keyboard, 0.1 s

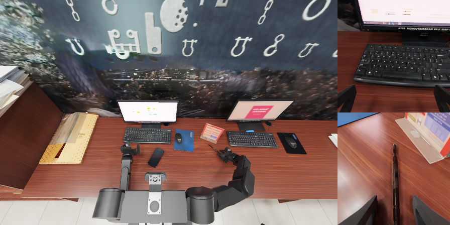R 469 1159 474, -59 53 61, 72 1 70, 45. L -280 1045 495, -2 35 94, 100 -1 3, 99. Camera 1173, 1 78 62, 100 -2 0

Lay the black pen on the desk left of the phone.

-
